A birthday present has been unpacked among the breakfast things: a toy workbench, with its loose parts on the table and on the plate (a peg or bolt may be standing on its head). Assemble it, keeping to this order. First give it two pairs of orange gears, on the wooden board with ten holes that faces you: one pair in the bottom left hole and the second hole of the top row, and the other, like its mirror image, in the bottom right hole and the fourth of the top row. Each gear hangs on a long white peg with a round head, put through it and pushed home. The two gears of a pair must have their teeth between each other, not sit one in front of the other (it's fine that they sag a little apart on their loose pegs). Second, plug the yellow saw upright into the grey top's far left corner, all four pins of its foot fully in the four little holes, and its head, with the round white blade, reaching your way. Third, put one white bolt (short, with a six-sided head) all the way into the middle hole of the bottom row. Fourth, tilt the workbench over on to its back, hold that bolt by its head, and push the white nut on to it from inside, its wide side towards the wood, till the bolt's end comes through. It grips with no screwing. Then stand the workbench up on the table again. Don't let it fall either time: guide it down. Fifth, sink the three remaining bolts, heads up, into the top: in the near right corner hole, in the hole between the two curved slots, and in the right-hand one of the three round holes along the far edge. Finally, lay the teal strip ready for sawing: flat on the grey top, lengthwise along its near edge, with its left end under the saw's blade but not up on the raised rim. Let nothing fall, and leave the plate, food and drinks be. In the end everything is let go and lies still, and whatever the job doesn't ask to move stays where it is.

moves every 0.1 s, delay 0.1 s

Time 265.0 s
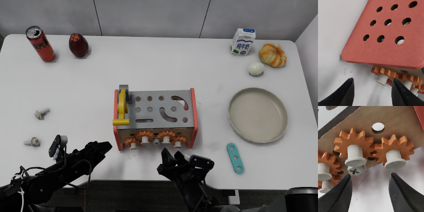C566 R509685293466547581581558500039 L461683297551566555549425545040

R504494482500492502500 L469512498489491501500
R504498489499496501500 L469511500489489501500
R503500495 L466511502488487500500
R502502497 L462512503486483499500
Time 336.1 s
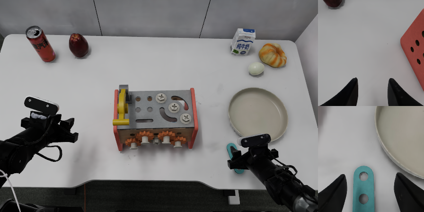C566 R565697301489577563597495524051 L438669315520574564596498472031

L501497501
L501498501
hold
hold
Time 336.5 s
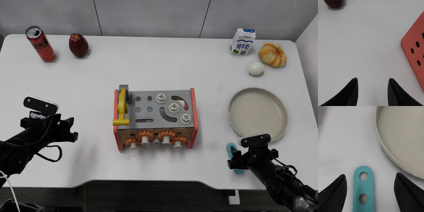C566 R565697301489577563597495524051 L438668315520573565596498472031

hold
R500508495495500500500
R501517490491500500500
R501524485487500499500
R501526483487500499500
R502522485489500499500
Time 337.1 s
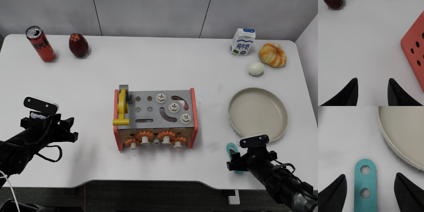C566 R565702298489582556597497524051 L438668315520573565596498472031

R501520486490500499500
R501517487491500499500
R501515487492500500500
R501513488493500500500
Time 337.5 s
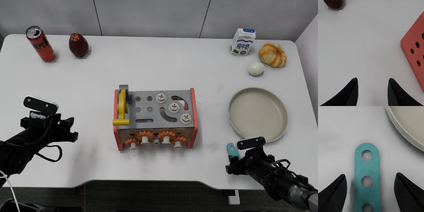C566 R565706295489587549597498524051 L438668315521573565596498472031

R501512488493500500500
R501511490494500500500
R501511490494500499500
R502511489494500499500
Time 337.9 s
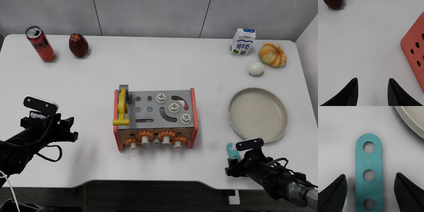C566 R565709294489589545597500525051 L438668315521573565596498472031

R501509490495500499500
R501507491496500500500
R501506492496500500500
R501506493496500500500
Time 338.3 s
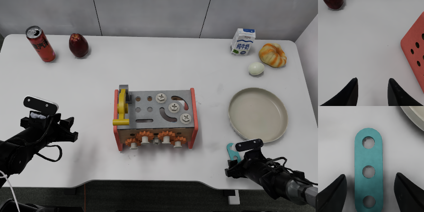C566 R565709293489590543597500525051 L438668315521573565596498472031

R501505493497500500500
R501505494
R501504495
R501503497
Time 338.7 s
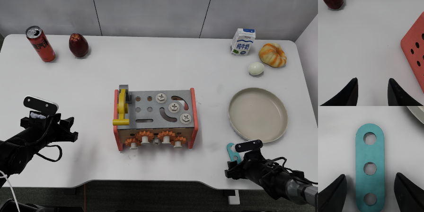C566 R565711291489591541597500525051 L438668315521573565596498472031

hold
hold
hold
hold
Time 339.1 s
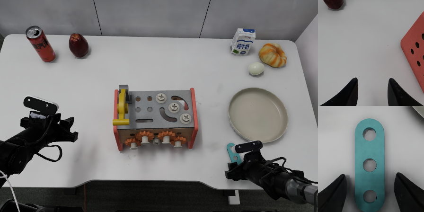C566 R566711291490591540597500525051 L438668315521573565596498472031

R499499500500500500460
R499499501500500500460
R499499501500500500463
R500499501500500500467
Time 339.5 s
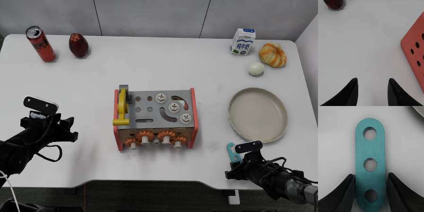C566 R566711291490591540597500525034 L438668315521573565596498472031

R500499501500500500467
R500499501500500500467
hold
hold
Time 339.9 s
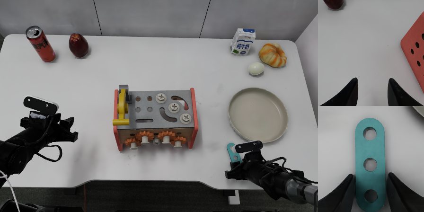C566 R565711291489591540597501524034 L438668315521573565596498472031

hold
hold
R500489510507500500490
R499479519513500501490
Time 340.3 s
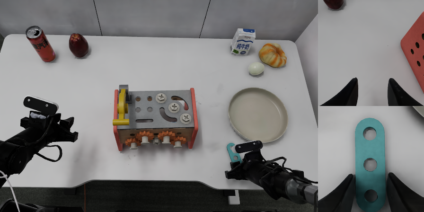C566 R566710291490591541597500524034 L438668315521573565596498472031

R496461527517498499490
R494449531518496497490
R491446529512494495490
R491460518505494497490
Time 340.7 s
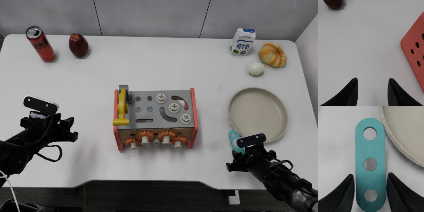C566 R565696301492582557596491527034 L438668315521573565596498472031

R484459515500490497490
R475454518498485498490
R469446525498482497490
R464449525498478497490
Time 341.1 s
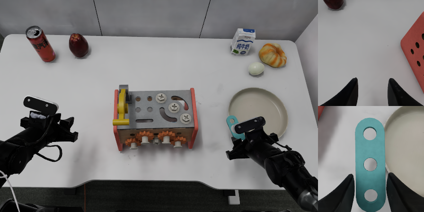C566 R559681308487582555591487540034 L438668315521573565596498472031

R460455522497476498490
R458466517496475498490
R456472514496475499490
R455479510497475499490
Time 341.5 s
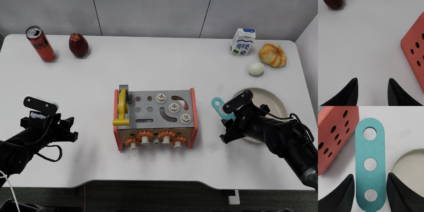C566 R547667315476584548577486563034 L438668315521573565596498472031

R455483508497476499490
R467490504497483500490
R467493503497483500490
R462494502497481500490
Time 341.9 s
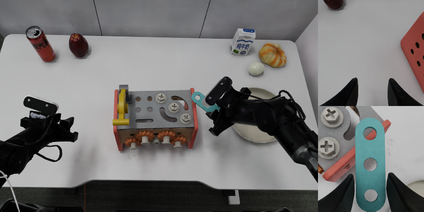C566 R536663318467586539561487578034 L438668315521573565596498472031

R469495501498484500490
R466497499498483500490
R462498497497481500490
R468499498497485501490
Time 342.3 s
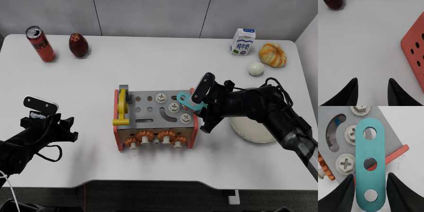C566 R526661318462587530544489589034 L438668315521573565596498472031

R466501495497484501490
R461502493497482501490
R467502494498485501490
R465504491497484501490
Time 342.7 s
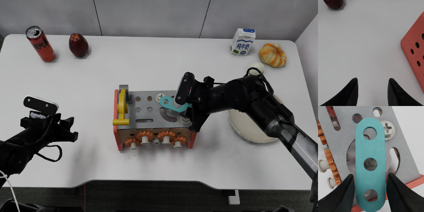C566 R516661317457588520527491596034 L438668315521573565596498472031

R463505489497482501490
R467505490497484501490
R470506490497486501490
R473507491497489500490
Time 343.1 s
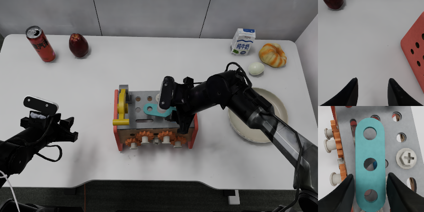C566 R507663314455589510510494599034 L438668315521573565596498472031

R474508491497490500490
R480506493498492501490
R484506496498495501490
R486507497498496501490
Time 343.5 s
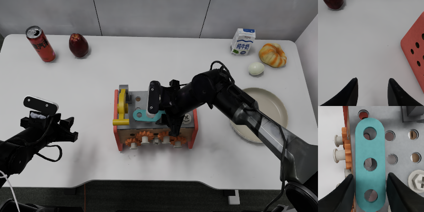C566 R501665312455589504501496600034 L438668315521573565596498472031

R487507498498497501490
R488507498498497500490
R488506499498498500490
R488506499498498501490
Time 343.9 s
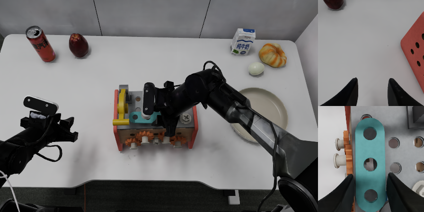C566 R498667312456590502499497600034 L438668315521573565596498472031

R489506499498498501490
R491505499
R492503498
R494501498
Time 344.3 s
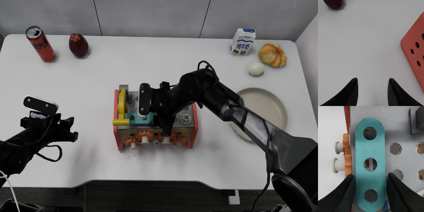C566 R496669313456590501497498600034 L438668315521573565596498472031

R495500499
R495500499
R495500499
R496500499
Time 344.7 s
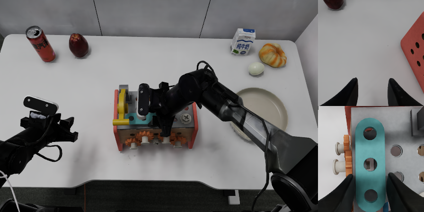C566 R495669312456590500497499600034 L438668315521573565596498472031

R498500499
hold
hold
hold
